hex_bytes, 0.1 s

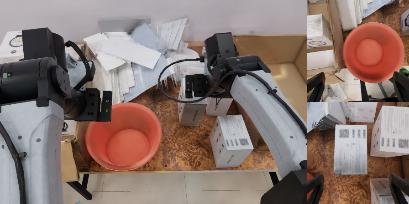R 163 494 420, -1 85 52, 100 0 1, 97. L -161 406 282, 1 89 46, 100 -1 -2, 98. Camera 720, 0 80 60, 100 0 0

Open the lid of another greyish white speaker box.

8137E683280080080000D800800800800800800000
